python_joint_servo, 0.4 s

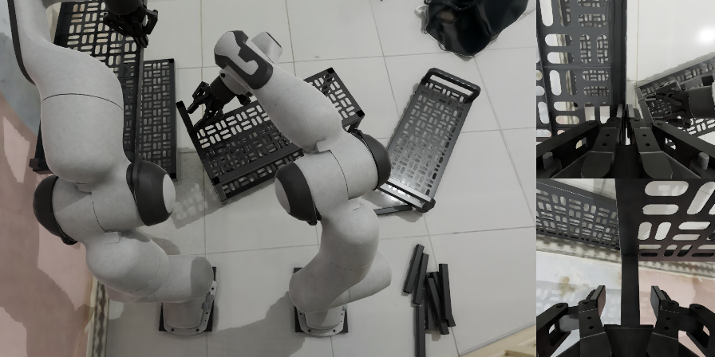R joints 17 19 6 -105 56 105 15, 484 184 292, -39 72 -57, -88 -47 0, 50. L joints 3 5 3 -76 0 81 -44, 561 279 531, -1 0 -100, 9 -100 0, 4. Camera -50 -39 1190, 35 0 -94, 1 -100 1
right.servo_j([0.298, 0.328, 0.104, -1.828, 0.973, 1.839, 0.263])
right.gripper.move(0.050)
left.servo_j([0.056, 0.090, 0.054, -1.334, -0.009, 1.412, -0.765])
left.gripper.move(0.004)

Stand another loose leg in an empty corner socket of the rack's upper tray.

right.servo_j([0.200, 0.158, 0.063, -1.875, 0.934, 1.685, 0.313])
left.gripper.move(0.000)
